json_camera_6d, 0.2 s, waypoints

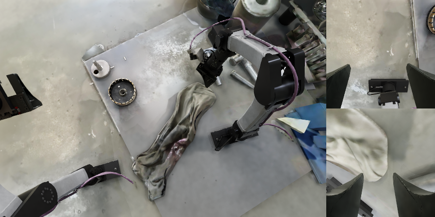R 216 -127 771, -31 45 84, 50 -68 54, 45. L -423 -7 484, -13 -26 96, 96 -28 5, 87. Camera 784, 0 -18 -98
{"right": {"position": [0.216, -0.127, 0.771], "rotation": [-0.811, -0.585, 0.016, 0.498, -0.675, 0.544], "gripper": 0.045}, "left": {"position": [-0.423, -0.007, 0.484], "rotation": [-0.259, -0.922, -0.287, 0.958, -0.284, 0.049], "gripper": 0.087}}

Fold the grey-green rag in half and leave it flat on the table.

{"right": {"position": [0.210, -0.121, 0.791], "rotation": [-0.811, -0.585, -0.006, 0.482, -0.673, 0.561], "gripper": 0.044}, "left": {"position": [-0.423, -0.007, 0.484], "rotation": [-0.259, -0.922, -0.287, 0.958, -0.284, 0.049], "gripper": 0.087}}
